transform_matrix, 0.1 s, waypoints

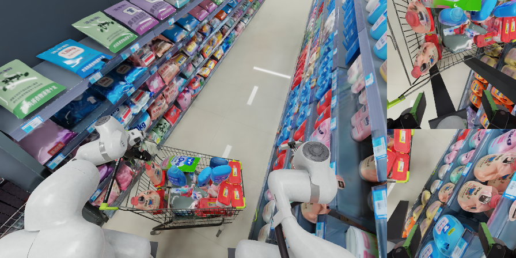R 325 -436 1367, 24 -30 -92, 19 -92 34, 88. L 394 293 1247, 0 -28 -96, -7 -96 28, 88. Camera -77 6 2151, 63 3 -78, 7 -100 2
right matrix: 0.952 0.190 0.238 0.325 0.258 -0.920 -0.296 -0.436 0.163 0.343 -0.925 1.367; gripper: 0.088
left matrix: 0.997 -0.073 -0.003 0.394 -0.071 -0.957 -0.282 0.293 0.018 0.281 -0.959 1.247; gripper: 0.088

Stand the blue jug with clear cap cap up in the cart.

right matrix: 0.870 0.449 0.204 0.388 0.492 -0.814 -0.309 -0.427 0.028 0.369 -0.929 1.344
left matrix: 0.986 -0.073 -0.151 0.415 -0.137 -0.871 -0.471 0.257 -0.097 0.485 -0.869 1.200
